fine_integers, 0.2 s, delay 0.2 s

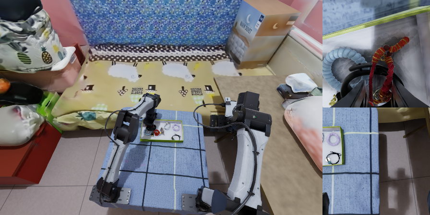R 273 -277 328, 49 -1 -87, 0 -100 1, 98. L 420 82 30, -13 3 -99, 97 -21 -13, 27. Camera -93 -17 869, 63 3 -78, 8 -100 2
27323,-27710,32768,30307,55,8013,9820,42016,8208,3010,-23617,-19082,1193,2719

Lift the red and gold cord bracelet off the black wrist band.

27323,-27709,32792,30301,56,8028,9820,42092,8397,3056,-23656,-19108,1148,1748
